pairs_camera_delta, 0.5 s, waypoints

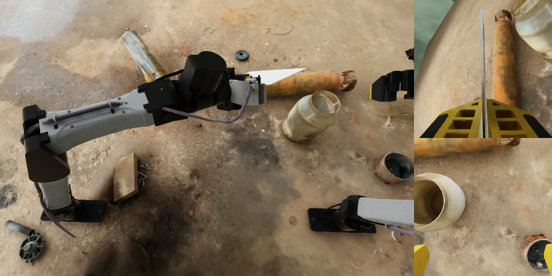R 479 -112 538, 2 0 100, 100 3 -2, 94. L 108 -143 558, 77 -33 54, 12 92 38, 1. Camera 744, -1 -45 -89

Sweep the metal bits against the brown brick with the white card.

R: position x=+0 y=+0 z=+0 rotation rx=+0.1 ry=+0.0 rz=+0.0 grip=+1 | L: position x=+85 y=+16 z=+8 rotation rx=+21.2 ry=+7.4 rz=+15.5 grip=-1
